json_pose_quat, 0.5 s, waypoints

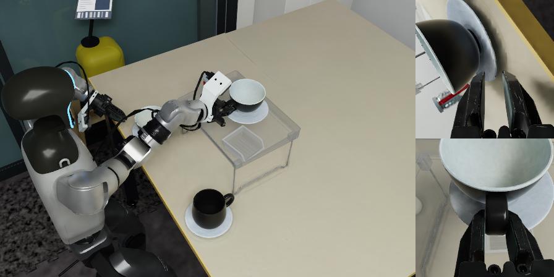R 474 0 186, 88 17 -44, 16 -98 -6, 17. L 241 262 40, 57 -59 -58, -28 52 -80, 16. Camera -50 -730 1020, 36 58 -73, 85 -52 1
{"right": {"position": [0.474, 0.000, 0.186], "rotation": [0.068, -0.847, -0.055, -0.524], "gripper": 0.017}, "left": {"position": [0.241, 0.262, 0.040], "rotation": [0.205, -0.266, 0.848, -0.409], "gripper": 0.016}}

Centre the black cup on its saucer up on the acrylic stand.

{"right": {"position": [0.467, -0.010, 0.194], "rotation": [0.044, -0.852, -0.069, -0.517], "gripper": 0.000}, "left": {"rotation": [0.206, -0.264, 0.847, -0.412]}}
